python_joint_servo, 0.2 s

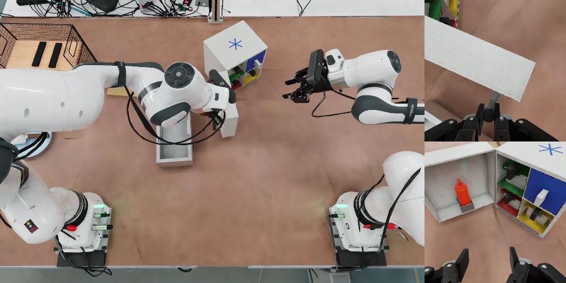R joints -80 66 84 -150 -71 157 -16, 434 -261 192, 20 67 -72, 97 -25 3, 58. L joints -48 4 -11 -132 5 153 -7, 319 21 207, 16 -25 -96, -82 -57 1, 18. Camera -90 27 1044, 34 0 -94, 0 -100 0
right.servo_j([-1.391, 1.153, 1.474, -2.620, -1.240, 2.746, -0.288])
right.gripper.move(0.058)
left.servo_j([-0.845, 0.076, -0.186, -2.304, 0.079, 2.670, -0.121])
left.gripper.move(0.018)

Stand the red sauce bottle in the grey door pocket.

right.servo_j([-1.573, 1.111, 1.572, -2.699, -1.188, 2.667, -0.228])
left.gripper.move(0.000)
